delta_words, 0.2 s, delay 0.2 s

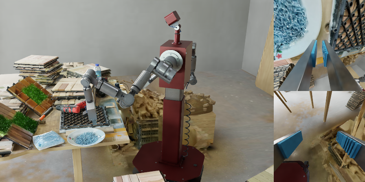R 13 922 2547, -68 70 24, 35 2 94, 74. L -252 783 1605, 7 95 32, -19 -30 94, 11. Base. Camera 868, 0 34 94, 100 0 0

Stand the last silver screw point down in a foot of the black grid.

R right 0 L left 8 down 14 near 76 tipnear 12 cw 26 tipleft 6 close 1 B500500500
